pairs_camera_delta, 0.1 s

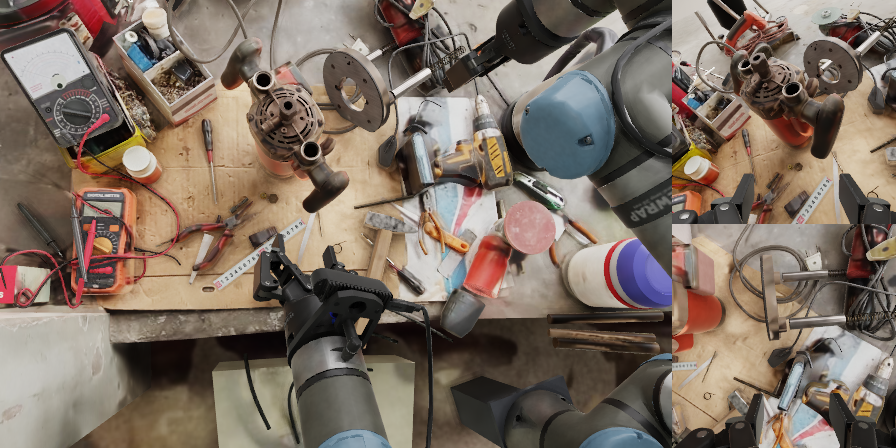R 183 -210 654, -30 11 95, 80 -51 32, 55. L -43 31 618, -18 -63 76, 89 23 40, 69. Camera 865, 15 -17 -97

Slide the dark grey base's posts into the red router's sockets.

R: position x=-13 y=-9 z=+6 rotation rx=-1.2 ry=-0.3 rz=-1.3 grip=+1 | L: position x=+4 y=-3 z=+12 rotation rx=+0.3 ry=-0.6 rz=+1.7
